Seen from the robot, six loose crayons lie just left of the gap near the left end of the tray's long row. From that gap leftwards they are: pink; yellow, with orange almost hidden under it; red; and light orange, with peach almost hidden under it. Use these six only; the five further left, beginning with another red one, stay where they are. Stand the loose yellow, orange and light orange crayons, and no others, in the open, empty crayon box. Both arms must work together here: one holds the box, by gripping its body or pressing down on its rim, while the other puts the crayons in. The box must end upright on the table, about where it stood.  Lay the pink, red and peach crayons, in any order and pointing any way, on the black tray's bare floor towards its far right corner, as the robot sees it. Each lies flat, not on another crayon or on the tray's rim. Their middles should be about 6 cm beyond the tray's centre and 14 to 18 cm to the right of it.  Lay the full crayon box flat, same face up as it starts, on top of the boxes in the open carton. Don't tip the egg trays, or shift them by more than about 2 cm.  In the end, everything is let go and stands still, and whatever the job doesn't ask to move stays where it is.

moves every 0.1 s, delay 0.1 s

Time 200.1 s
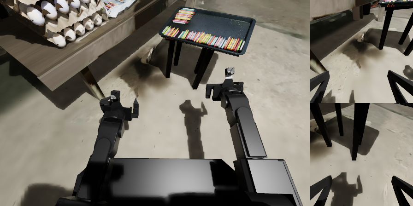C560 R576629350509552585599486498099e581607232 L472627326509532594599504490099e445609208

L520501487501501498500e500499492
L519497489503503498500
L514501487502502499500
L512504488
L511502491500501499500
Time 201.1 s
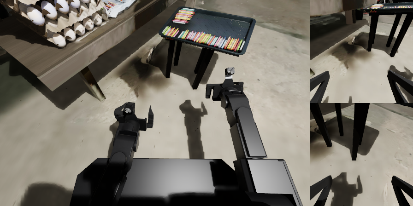C560 R576629350509552585599486498099e581607232 L484627319514526596599499486099e447608203

L502503494
L500503496
L499502498e494500501
L499502498e494500501
L499502498
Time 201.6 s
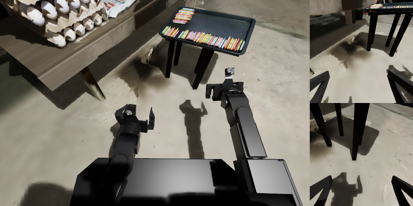C560 R576629350509552585599486498099e581607232 L485627318514526595599500486099e446608202

L498501499
L497501500
L497501500
L498501500
hold
R500493500e500494500 L500493500e500493500
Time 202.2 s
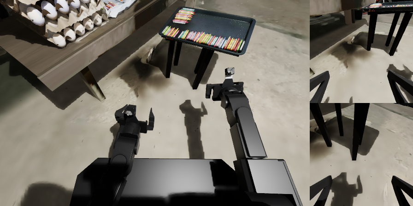C560 R576629350509552585599486498099e581606232 L485627318514526595599500485099e445607203

R500486500e500487500 L500486500e500486500
R500480500e500480500 L500479500e500480500
R500474500e500474500 L500474500e500474500
R500470500e500469500 L500469500e500469500
R500466500e500466500 L500465500e500465500
R500463500e500462500 L500461500e500462500
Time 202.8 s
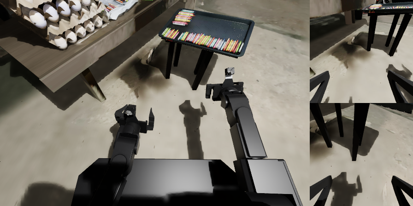C560 R576629348509553584599486498099e582606230 L485626317514527595599500485099e446607201

R500458500e499458499 L501460500e500458500
R500457501e499454499 L501461499e500454500
R501457501e499450499 L501461499e500450500
R501458501e498446499 L501462499e500446500
R501456501e497443499 L501462498e500442500
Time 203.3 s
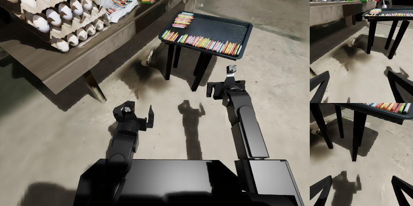C560 R575624352509554584599486498099e581605234 L484619321514527595599500486099e445606205

R501456502e496439499 L502462498e500438500
R500455503e494435499 L502461498e500434500
R500463503e493439499 L502469499e500437500
R500469503e492442498 L502476499e501440500
R501468501e492439497 L502475498e501436500
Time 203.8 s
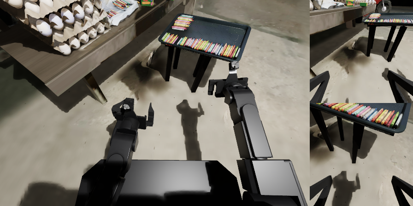C560 R571617351509553584599486498099e578601234 L480612320514525596599499486099e441603204

R501472501e492442497 L501478498e500439500
R501468501e492438497 L502474498e500435500
R501471501e492440497 L502477498e501438500
R501466501e492437497 L502473498e501434500
R501469501e492440497 L501476498e501437500
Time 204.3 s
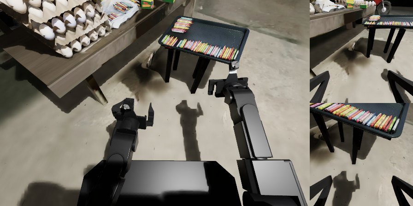C560 R575619351509553584599486498099e582604234 L484615320514526596599500486099e444605205

R501472502e492443497 L501478499e501440500
R501468502e492439497 L501475498e501436500
R501472500e492442497 L501478498e501439500
R501468501e492438497 L501474498e501435500
R501471501e492441497 L501477498e501438500
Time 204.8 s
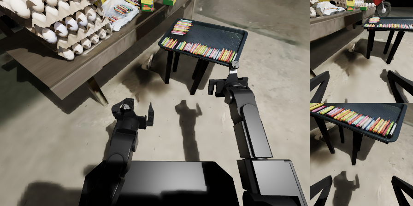C560 R580621349509553584599486498099e587605232 L489616318514526596599500486099e449607203

R501467501e492437497 L501473498e501434500
R501470501e492440497 L501476498e501437500
R501473501e492443497 L501479499e501440500
R501469501e491439497 L501475499e501436500
R501473500e491442497 L501478498e501439500
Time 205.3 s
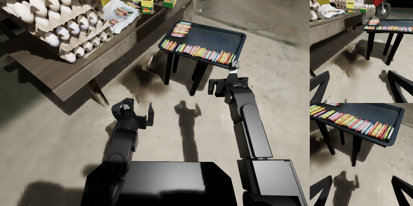C559 R575617349510553584599486497099e582602232 L484613319514526596599500485099e444603203

R501469501e491438497 L501474499e501435500
R501472501e492441497 L501477498e501438500
R501467501e491437497 L501473498e501434500
R501470501e491440497 L501476498e501437500
R501473501e491443497 L501479499e501440500
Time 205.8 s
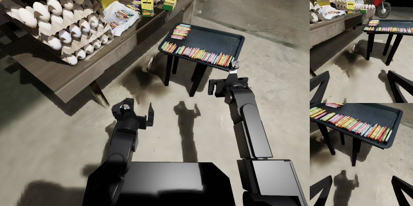C560 R576622349510553584599486497099e582607232 L484618319514526595599500485099e444608204

R501469501e491439497 L501475499e501436500
R501473500e491442497 L501478498e501439500
R501469501e491438497 L501474498e501435500
R501472501e491441497 L501477498e501438500
R501467501e491437497 L501473498e501434500
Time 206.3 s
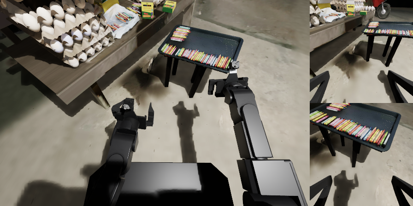C560 R578618351510553584599486497099e584603234 L486614321515526595599500485099e446605206

R501470501e491440497 L501477498e501437500
R501473502e491443497 L501479499e501440500
R501469501e492439497 L501476498e501436500
R501472500e491442497 L501478498e501439500
R501468501e491438497 L501474498e501435500
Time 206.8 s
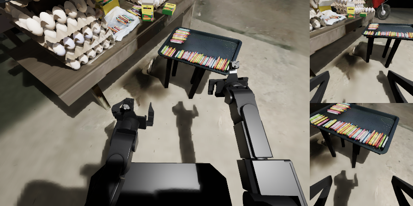C560 R576615348510553584599486497099e582600231 L485611318515526596599500485099e444601203

R501472501e491441497 L501477498e501438500
R501467501e491437497 L501474498e501434500
R501470501e491440497 L501477499e501437500
R501473501e491443497 L501479499e501440500
R501469501e491439497 L501475499e501436500
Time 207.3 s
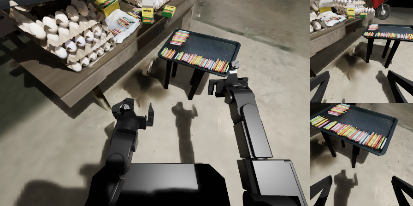C560 R575618350508553585599486499099e584602233 L485613318513525596599500487099e447604202

R501473500e491442497 L501478498e501439500
R501470501e491439497 L501475499e501436500
R501473501e491442497 L501478498e501439500
R501476501e491445497 L501481499e501442500
R501478501e492448497 L501484499e501445500
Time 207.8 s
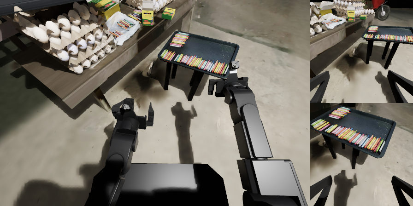C560 R574619352510552585599486497099e580604234 L483615322515525596599500485099e442606206

R501481500e492451497 L501488498e501448500
R501485499e492454497 L501489498e501451500
R501486499e492456498 L501489498e501454500
R501484500e493459498 L500487498e501457500
R501483500e494462498 L500486499e501460500
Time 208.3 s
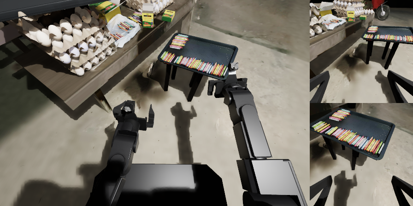C560 R576620348510552585599485497099e581602230 L484617318515526595599500484099e443603203

R500484499e494465498 L500485499e501463500
R500483500e494468498 L500484499e501466501
R499485499e494471498 L501483500e501469501
R499485499e495473498 L501483500e501472501
R500484499e497476499 L500484500e501475501
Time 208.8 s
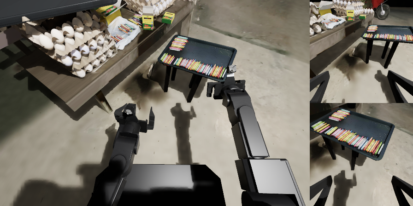C560 R575626348510552585599485497099e580605230 L484624316515526595599500484099e443606201

R500484499e498478499 L500482501e501478501
R501484499e499481499 L500483501e501481501
R500487500e499484499 L500485501e501484501
R500489500e499487499 L500487501e501487501
R500492499e499490499 L500490501e501490501
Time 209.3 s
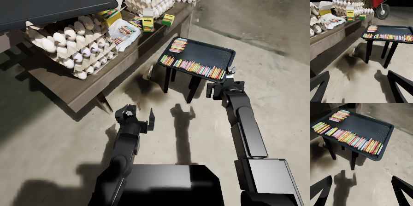C560 R579627350509552585599485498099e584606232 L488626318514527595599500485099e447607203

R499495500 L500493501
R499497500 L500495502
L500497501
R499498500 L500497501
L500497502
L500497502
L500497501
L500497501
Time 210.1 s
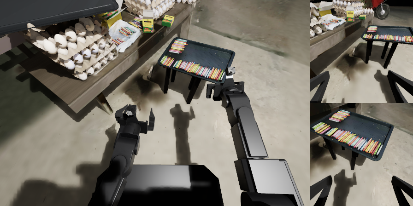C560 R575630347511553584599485496099e577608229 L483628317516527595599500483099e440609203

L500498501
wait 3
R499498501e501499502
R495496504501501502500e502498505
R487492508501501505500e504497511
R477489512500500508500e507495517
R473484516501501508500e510493523
R470482516500501509500e512491527
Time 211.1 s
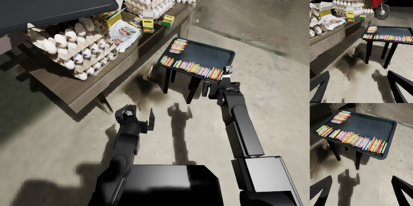C560 R566628350509555583599499490099e578606235 L483628317516527595599500483099e440609203

R468486511497500509500e515488528
R467489507496500509500e516487530
R464494502493500510500e516485532
R464502494489501509500e515483533
R467508487486501507500e515482533
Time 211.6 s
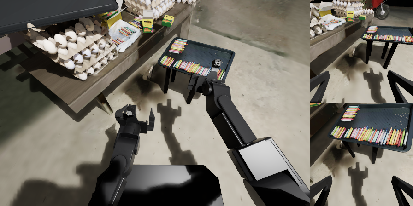C560 R550630350502567574597517482099e583602247 L483628317516527595599500483099e440609203

R471514480484500505500e514481531
R478518473482501503500e514480529
R486521466480502501500e513480528
R493521462479502499500e512479526
R500520459479502496500e511480524
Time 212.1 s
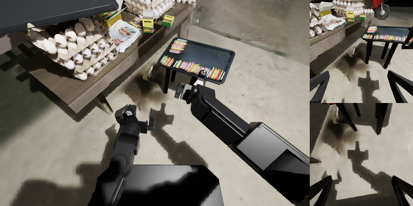C560 R538644330500591541593515467099e587594261 L483628317516527595599500483099e440609203

R508518459481503494500e510481522
R511515461483503494500e510482519
R516511464484503493500e509484516
R517506471487503493500e508486513
R514503479491502495500e507488510
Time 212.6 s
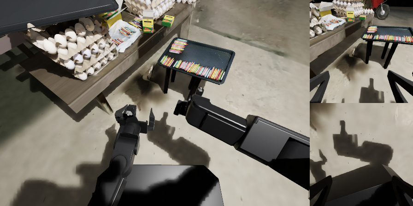C560 R541652312509599513591497459099e590588267 L483628317516527595599500483099e440609203

R511500488495501497500e506491506
R509498497e505494503
R506497501
R506497501
R506497501
R506497501
R506497501
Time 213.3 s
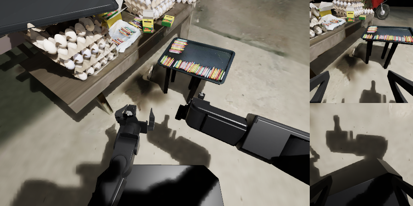C560 R542652309511599509590493458099e591586269 L483628317516527595599500483099e440609203

R505498501
R502498500
hold
B505500499
B510501499
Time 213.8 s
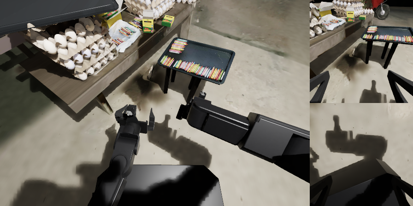C560 R543652309512599509591493458099e591586270 L483628317516527595599500483099e440609204

B515502498
B518502498
B520503497
B520503497
B520503497
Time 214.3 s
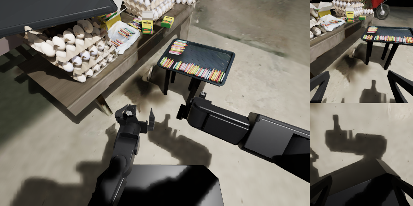C560 R544646314512599509591493460099e593580275 L483622320514527595599500485099e443603205

B520503498
B520504498
B520504498
B520504497
B521503497
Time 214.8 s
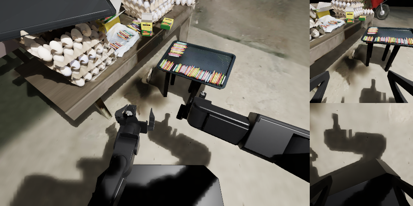C560 R549647312512599509591493459099e598581274 L489623319515527595599500484099e448604205

B521503497
B521503498
B520503498
B520504497
B520504497
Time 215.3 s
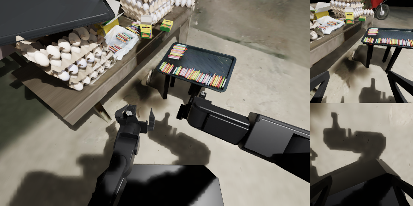C560 R548645314512599509591493460099e597579276 L487621320514527595599500485099e447602205

B520504497
B520503498
B520503498
B520503498
B520503497
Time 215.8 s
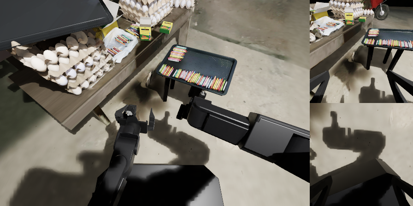C560 R548652310512599509591493459099e597586272 L488628317515527595599500484099e446609203

B521504497
B521504497
B521504498
B520503498
B520503497
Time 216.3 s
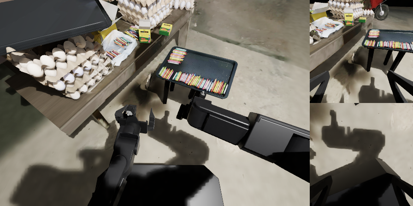C560 R540651312512599509591493459099e589584273 L479627319515527595599500484099e438608204

B520503497
B520503497
B520504498
B520504498
B520504498
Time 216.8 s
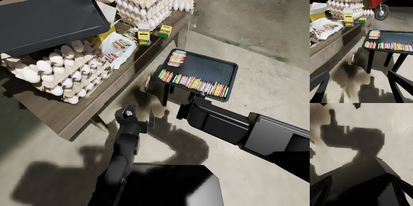C559 R546649313512599509591493460099e595583274 L486625319515527595599500485099e445606204

B521503497
B521503497
B521503497
B520503497
B520504498
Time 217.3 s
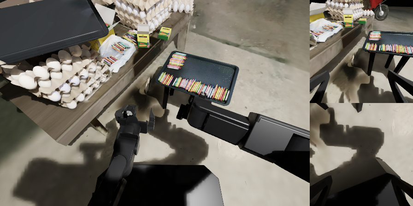C560 R541649308512599509592493460099e591583270 L481625314514527595599500485099e441606199

B520504498
B520504498
B520504497
B520503497
B520503497
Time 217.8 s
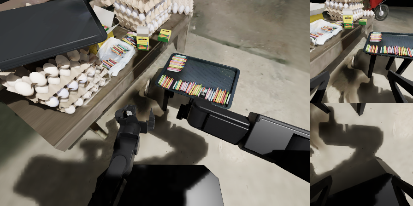C560 R549649309512599509591493458099e597583269 L488625316516527595599500483099e446606202

B520503498
B520503498
B521504498
B521504497
B521504497
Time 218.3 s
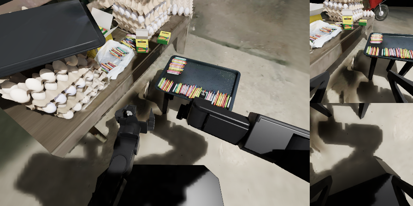C560 R548652311512599509591493460099e597586272 L488628317514527595599500485099e447609202

B520503497
B520503497
B520503498
B520503498
B520504498
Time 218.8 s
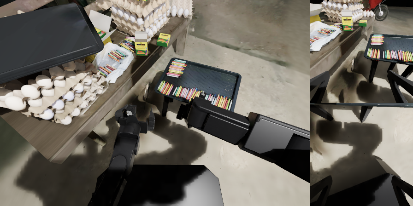C560 R541651309512599509591493459099e589584270 L480627316516527595599500484099e438608202

B520504497
B520504497
B520504497
B520503497
B521503498
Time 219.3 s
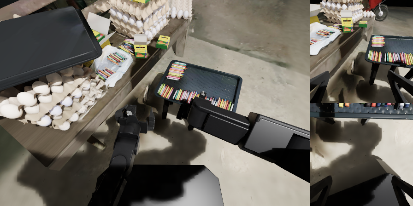C560 R546653314512599509591493460099e596587276 L486629320515527595599500485099e446610206

B521503498
B521503498
B520504497
B520504497
B520504497
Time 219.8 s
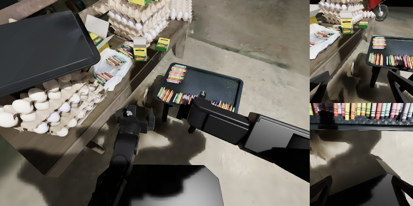C560 R547651314512599509592493460099e596585276 L486627320514527595599500486099e446608205

B520503497
B520503498
B520503498
B520503498
B520504497
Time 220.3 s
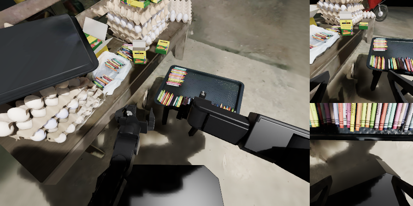C560 R545650310512599509591493460099e594584272 L484626317515527595599500485099e444607202

B520504497
B520504497
B521504498
B521503498
B521503498
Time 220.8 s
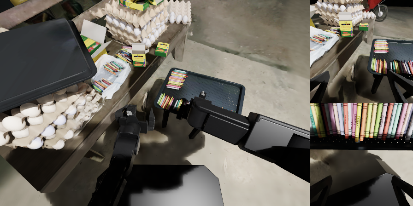C560 R544649313512599509591493460099e594583275 L484626319514527595599500485099e444607204

B520503497
B520503497
B520504497
B520504498
B520504498
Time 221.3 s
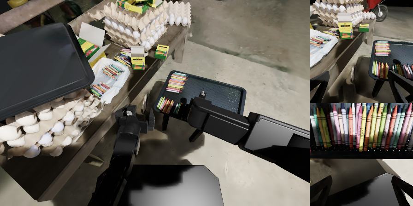C559 R548653312512599509591493459099e597587273 L488629319515527595599500484099e446610205

B520503497
B520503497
B520503497
B520503498
B520504498
